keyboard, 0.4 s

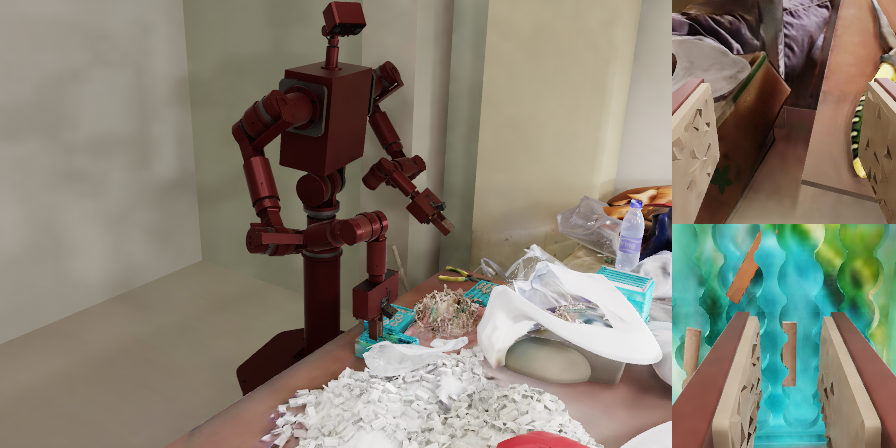R 97 802 1429, 1 100 0, -56 0 -83, 14. L 356 742 1989, 69 65 -31, -41 0 -91, 37. Base. Head -34 57. Camera 863, 0 34 94, 100 0 0

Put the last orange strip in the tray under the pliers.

R> a3 r55 w4 k3 l4 z26 L> x1
